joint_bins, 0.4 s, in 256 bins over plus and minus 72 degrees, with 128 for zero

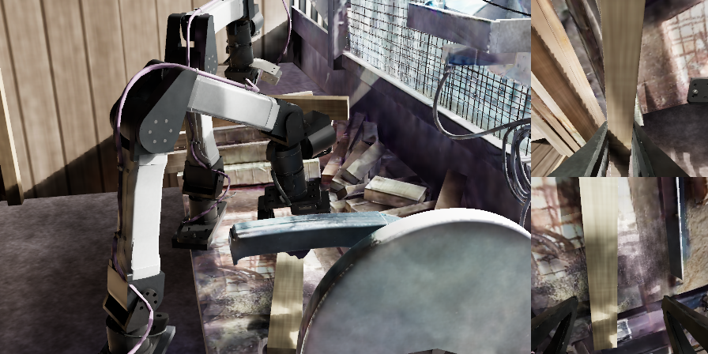R joints 48 99 76 -54 -1 -48, 239 42 134, 13 17 -98, 98 11 15, 82. L joints 79 82 91 -88 2 85, 56 484 269, 7 17 -98, -11 -98 -17, 20. Camera 337 -938 665, -15 91 -39, 99 16 0

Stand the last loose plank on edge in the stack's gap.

127 130 131 128 128 127 234 149 141 134 135 129 122 0
